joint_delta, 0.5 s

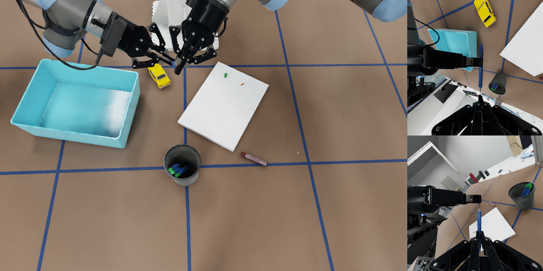R joints 26 -72 104 -17 101 61, 362 -46 228, 21 84 -49, 55 -52 -65, 9. L joints -21 -125 -112 -119 -77 106, 437 -22 283, 57 -51 -65, 21 85 -49, 0. Camera 847 -9 802, -41 7 -91, 6 100 5

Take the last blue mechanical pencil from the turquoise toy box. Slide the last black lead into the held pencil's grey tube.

R500500500500500500491 L512504498498512499499
